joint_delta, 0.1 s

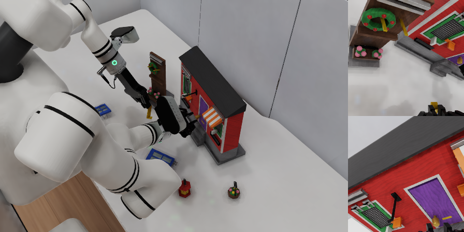R joints 33 123 -158 -72 -44 60 137, 426 -11 104, 87 19 -46, -8 -86 -50, 21. L joints -50 -67 -19 -105 -45 26 79, 341 97 127, 30 -44 -84, 10 -86 49, 10. Camera -104 -627 989, 41 54 -73, 80 -60 0

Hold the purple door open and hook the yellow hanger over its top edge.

R500500500500500500500499 L511494484476585525521496
